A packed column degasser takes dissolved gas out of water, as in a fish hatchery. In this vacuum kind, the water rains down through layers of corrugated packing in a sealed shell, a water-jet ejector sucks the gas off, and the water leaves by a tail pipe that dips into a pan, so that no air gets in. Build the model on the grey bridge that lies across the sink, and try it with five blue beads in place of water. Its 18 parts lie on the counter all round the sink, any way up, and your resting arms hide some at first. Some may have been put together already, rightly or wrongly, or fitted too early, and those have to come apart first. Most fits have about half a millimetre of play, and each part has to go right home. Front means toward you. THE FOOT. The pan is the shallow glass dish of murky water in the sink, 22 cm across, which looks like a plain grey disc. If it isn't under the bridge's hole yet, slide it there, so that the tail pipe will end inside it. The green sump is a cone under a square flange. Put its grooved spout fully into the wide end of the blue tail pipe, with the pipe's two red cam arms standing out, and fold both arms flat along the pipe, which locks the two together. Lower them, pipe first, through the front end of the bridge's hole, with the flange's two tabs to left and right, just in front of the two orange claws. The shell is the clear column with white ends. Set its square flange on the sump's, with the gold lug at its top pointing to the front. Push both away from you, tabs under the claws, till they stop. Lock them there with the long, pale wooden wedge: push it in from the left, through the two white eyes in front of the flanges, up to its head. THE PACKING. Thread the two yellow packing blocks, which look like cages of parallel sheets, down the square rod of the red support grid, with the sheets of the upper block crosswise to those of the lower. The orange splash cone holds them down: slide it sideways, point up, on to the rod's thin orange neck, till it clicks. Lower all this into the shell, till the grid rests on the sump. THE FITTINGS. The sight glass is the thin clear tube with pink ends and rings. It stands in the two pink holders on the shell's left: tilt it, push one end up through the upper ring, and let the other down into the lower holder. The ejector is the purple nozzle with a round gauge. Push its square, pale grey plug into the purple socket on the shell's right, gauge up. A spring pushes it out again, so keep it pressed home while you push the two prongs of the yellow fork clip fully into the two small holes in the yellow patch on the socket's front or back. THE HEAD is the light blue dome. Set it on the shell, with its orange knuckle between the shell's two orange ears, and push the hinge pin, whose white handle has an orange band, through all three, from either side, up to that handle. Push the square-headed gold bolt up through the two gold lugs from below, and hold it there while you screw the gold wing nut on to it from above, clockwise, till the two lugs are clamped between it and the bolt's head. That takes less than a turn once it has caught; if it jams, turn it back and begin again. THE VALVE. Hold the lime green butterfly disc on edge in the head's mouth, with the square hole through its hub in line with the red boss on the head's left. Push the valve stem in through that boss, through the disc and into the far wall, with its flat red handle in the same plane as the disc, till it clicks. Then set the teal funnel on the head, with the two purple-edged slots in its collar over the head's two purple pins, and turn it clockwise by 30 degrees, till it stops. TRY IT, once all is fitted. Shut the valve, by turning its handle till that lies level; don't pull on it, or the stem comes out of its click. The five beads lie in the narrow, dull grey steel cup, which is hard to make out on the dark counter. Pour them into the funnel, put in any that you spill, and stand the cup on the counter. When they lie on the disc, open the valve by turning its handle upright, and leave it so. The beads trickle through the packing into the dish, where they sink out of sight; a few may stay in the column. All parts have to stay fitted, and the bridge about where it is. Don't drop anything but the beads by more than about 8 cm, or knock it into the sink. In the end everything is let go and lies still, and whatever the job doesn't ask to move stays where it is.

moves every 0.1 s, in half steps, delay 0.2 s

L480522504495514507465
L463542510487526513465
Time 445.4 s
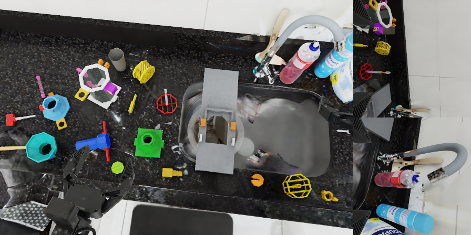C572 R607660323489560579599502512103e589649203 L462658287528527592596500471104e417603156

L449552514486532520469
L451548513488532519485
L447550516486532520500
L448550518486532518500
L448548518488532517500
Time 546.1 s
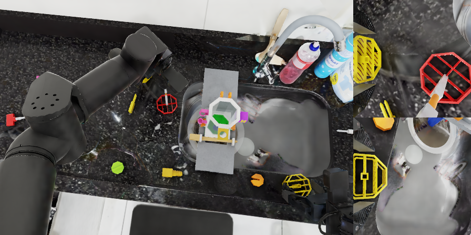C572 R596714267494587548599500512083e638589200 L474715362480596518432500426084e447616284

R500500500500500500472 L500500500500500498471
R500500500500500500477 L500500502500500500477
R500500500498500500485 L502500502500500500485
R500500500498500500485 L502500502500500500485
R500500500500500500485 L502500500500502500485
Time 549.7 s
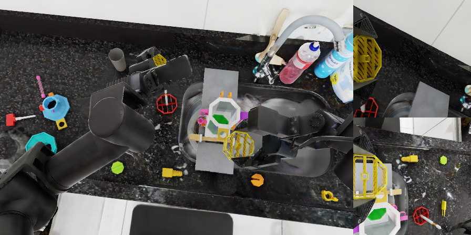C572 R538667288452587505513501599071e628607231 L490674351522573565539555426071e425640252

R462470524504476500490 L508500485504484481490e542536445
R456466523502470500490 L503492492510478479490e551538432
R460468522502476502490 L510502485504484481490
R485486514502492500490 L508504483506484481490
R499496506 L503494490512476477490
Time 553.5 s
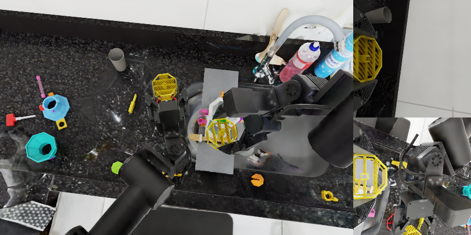C572 R527659294451587493487500599071e621606245 L492677341487528595599499514071e444653214

L500508500e475498527
L500504504
L500504502
L500508500
L500512500e486498520
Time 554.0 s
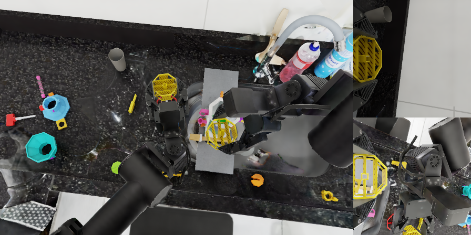C572 R527659294451587493487500599071e621606245 L492679341487527595599499513071e440653218

L500512500e482496524
L500510504
L500510502
L500510500
L502510500
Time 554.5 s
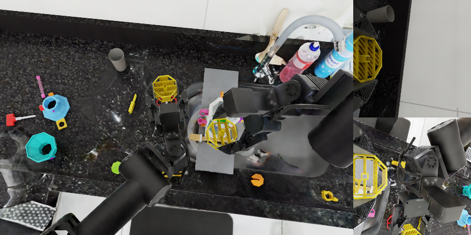C572 R527659294451587493487500599071e621606245 L491682341487527595599499514071e438653221

L502512500e492498517
L502510500e490498519
L500508504
L500510502
L502510500
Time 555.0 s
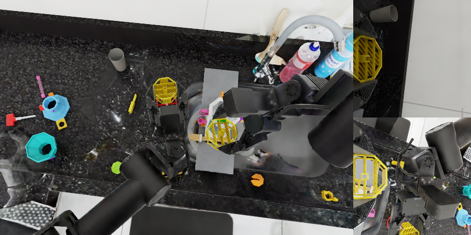C572 R527659294451587493487500599071e621606245 L492684341487528595599499513071e437652223

L502510500
L504512500e497498512
L502510500e496498515
L500506502
L500504502
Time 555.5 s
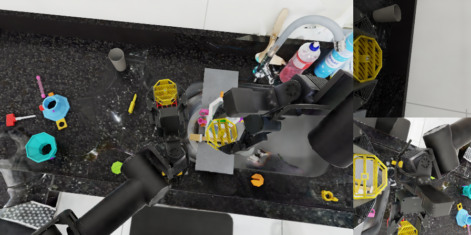C572 R527659294451587493487500599071e621606245 L491687341487528595599499514071e437652224

hold
hold
hold
hold
hold
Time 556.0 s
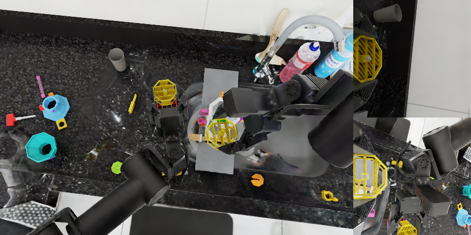C572 R527659294451587493487500599071e621606245 L491689341487528595599499514071e436652225

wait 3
L498500502
L496502502
L496504502
L496508500
L498508500
L498508500e493498513
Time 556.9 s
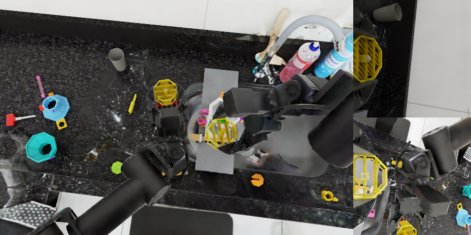C572 R527659294451587493487500599071e621606245 L492689341487527595599499513071e437652225

L498510500e493498513
L496514502
L496514500
L500514500
L502514500
